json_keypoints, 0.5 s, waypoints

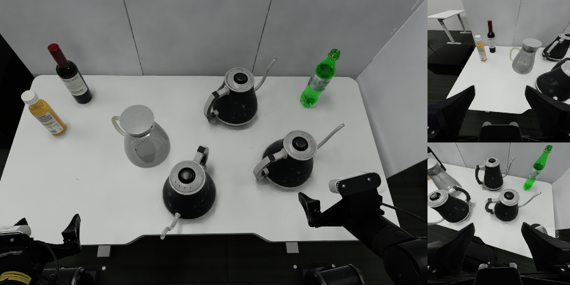R 173 -257 271, 68 22 -70, 30 -95 -1, 94. L 113 316 235, 83 7 -55, 8 -100 1, 100. Camera -3 2 850, 45 -4 -89, 0 -100 4
{"right": {"points": [91.0, -283.8, 354.9, 155.8, -202.6, 272.1, 189.7, -311.4, 270.4]}, "left": {"points": [12.9, 308.4, 300.8, 117.6, 256.4, 234.9, 107.6, 376.2, 234.2]}}

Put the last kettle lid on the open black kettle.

{"right": {"points": [9.1, -303.4, 304.2, 101.2, -230.0, 240.5, 119.3, -347.7, 242.2]}, "left": {"points": [13.0, 308.3, 300.7, 117.8, 255.8, 234.8, 107.7, 376.6, 234.1]}}
